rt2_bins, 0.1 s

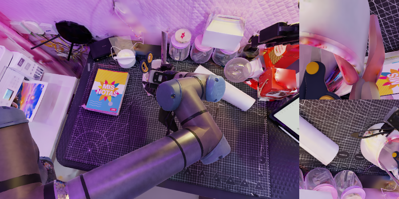R 584 -216 431, 32 43 -84, -28 89 35, 46. L 571 101 178, 34 72 -60, -90 43 0, 61. Camera 262 -8 820, 31 13 -94, 17 -98 -8

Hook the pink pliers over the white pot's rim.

0 128 128 128 128 128 128 122 124 120 136 128 128 128 78
